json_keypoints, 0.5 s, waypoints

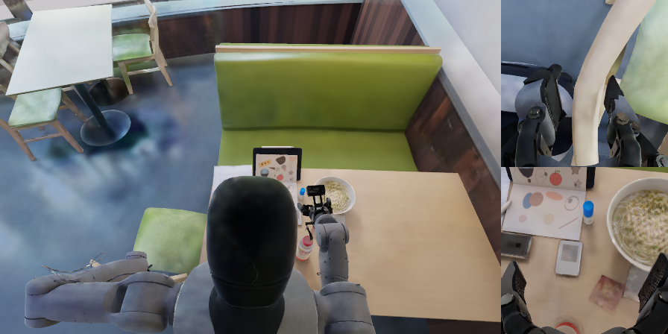R 458 -249 211, 81 11 -58, 14 -99 0, 121. L 141 514 -12, -8 34 -94, 99 13 -4, 41. Camera -103 -23 1275, 57 4 -82, 5 -100 -1
{"right": {"points": [361.3, -262.4, 280.5, 448.5, -179.6, 210.6, 467.7, -318.9, 210.9]}, "left": {"points": [150.6, 473.8, 100.2, 170.7, 518.2, -13.6, 110.6, 510.3, -11.1]}}

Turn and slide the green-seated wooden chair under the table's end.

{"left": {"points": [122.1, 488.8, 97.1, 140.0, 535.7, -15.9, 81.1, 530.3, -11.9]}}
